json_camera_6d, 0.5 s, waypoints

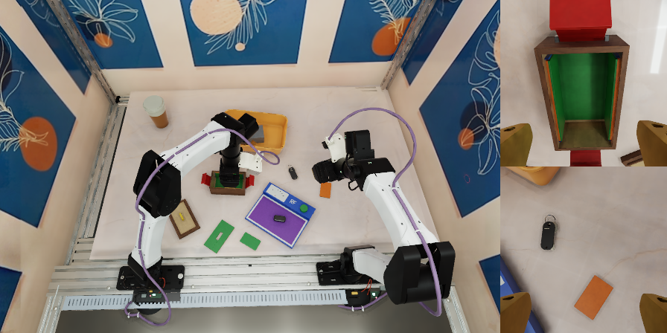R 249 2 932, -19 -4 98, 94 -31 17, 74. L -64 23 993, -3 52 85, -4 85 -52, 73. Camera 961, -2 -51 -86
{"right": {"position": [0.249, 0.002, 0.932], "rotation": [-0.296, -0.951, -0.092, 0.936, -0.308, 0.173], "gripper": 0.074}, "left": {"position": [-0.064, 0.023, 0.993], "rotation": [0.999, 0.054, 0.006, -0.043, 0.852, -0.522], "gripper": 0.073}}

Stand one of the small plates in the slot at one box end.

{"right": {"position": [0.249, 0.002, 0.932], "rotation": [-0.297, -0.951, -0.092, 0.935, -0.309, 0.173], "gripper": 0.075}, "left": {"position": [-0.041, 0.036, 0.965], "rotation": [0.985, 0.070, -0.161, -0.138, 0.873, -0.468], "gripper": 0.072}}
